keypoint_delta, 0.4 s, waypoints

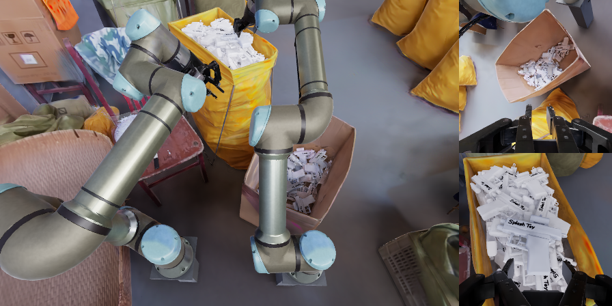R 65 572 1040, -18 87 47, 94 0 35, 72. L -52 539 620, 52 83 21, -73 56 -40, 24. Camera 1419, -1 82 57, 100 2 0

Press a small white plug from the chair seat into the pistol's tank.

R507469470491493509500494512 L500500500501500499501500499
